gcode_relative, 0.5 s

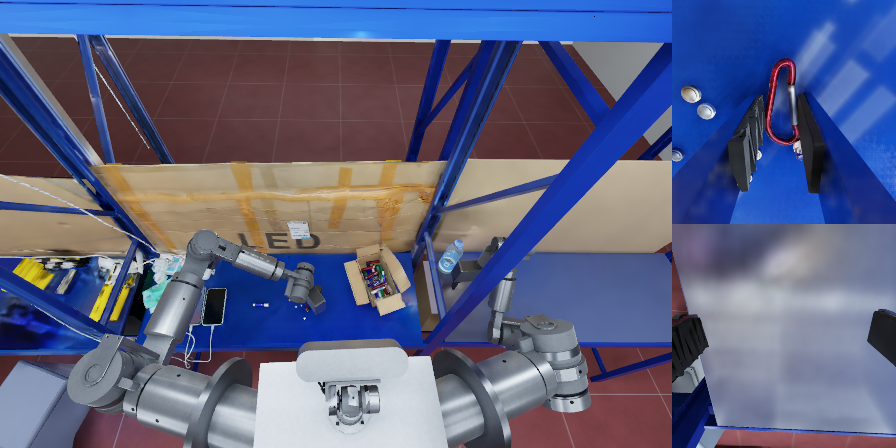R 408 -523 75, -2 1 -100, 2 -100 -1, 96. L 383 98 12, 0 0 -100, -84 -54 1, 19. Camera -128 36 1299, 57 -4 -82, -4 -100 1

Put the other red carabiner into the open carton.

T2 G91 G1 X0.1 Y0.0 Z22.2 A0.0 B0.0 C0.0 S15.7
